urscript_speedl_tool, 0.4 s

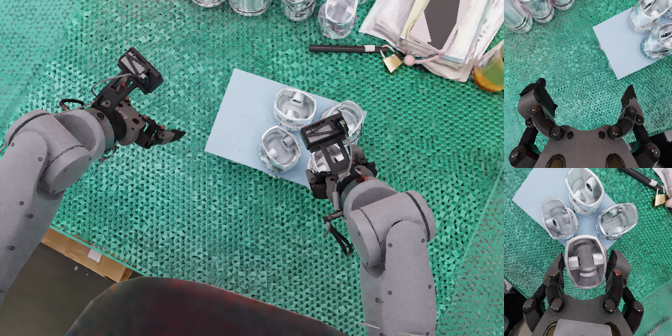R 137 937 183, -20 84 51, 92 -1 38, 78. L -167 923 283, 47 74 48, 72 0 -70, 120. Camera 1075, 0 98 19, 100 0 0

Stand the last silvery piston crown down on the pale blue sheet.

speedl(in_tool([-0.033, 0.001, 0.100, 0.00, -0.01, 0.00]), a=5) # right
rq_move(171) # right
speedl(in_tool([0.000, 0.000, 0.000, 0.00, 0.00, 0.00]), a=5) # left
rq_move(0) # left
